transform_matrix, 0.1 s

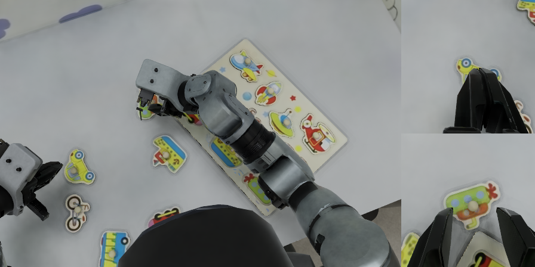R 359 9 50, 40 53 -74, 79 -61 -1, 39. L 280 211 82, 38 -60 -71, -85 -53 0, 0. Camera 107 3 712, 23 -8 -97, -32 -95 0
right matrix: 0.459 0.793 0.401 0.359 0.586 -0.609 0.534 0.009 0.668 -0.010 -0.744 0.050; gripper: 0.039
left matrix: 0.379 -0.845 0.377 0.280 -0.595 -0.535 -0.600 0.211 0.709 0.003 -0.705 0.082; gripper: 0.000

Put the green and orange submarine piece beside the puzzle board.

right matrix: 0.458 0.792 0.404 0.364 0.585 -0.610 0.534 0.013 0.670 -0.009 -0.743 0.036
left matrix: 0.377 -0.846 0.377 0.280 -0.596 -0.533 -0.601 0.211 0.709 0.002 -0.705 0.082
